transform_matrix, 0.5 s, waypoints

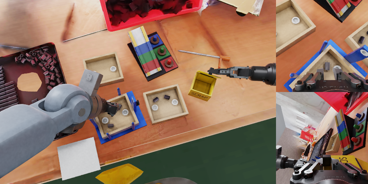R 474 -249 127, 37 92 -12, 35 -26 -90, 18. L 462 93 65, 19 -33 -92, -61 -78 15, 22. Camera 210 80 837, 34 -9 -94, -27 -96 0
right matrix: 0.858 0.352 0.374 0.474 -0.293 -0.263 0.919 -0.249 0.422 -0.898 -0.123 0.127; gripper: 0.018
left matrix: 0.767 -0.612 0.193 0.462 -0.537 -0.777 -0.329 0.093 0.351 0.149 -0.924 0.065; gripper: 0.022

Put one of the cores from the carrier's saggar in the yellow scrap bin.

right matrix: 0.857 0.353 0.375 0.474 -0.293 -0.265 0.919 -0.250 0.423 -0.898 -0.124 0.127; gripper: 0.000
left matrix: 0.722 -0.664 0.195 0.459 -0.562 -0.727 -0.395 0.097 0.404 0.176 -0.898 0.062; gripper: 0.023
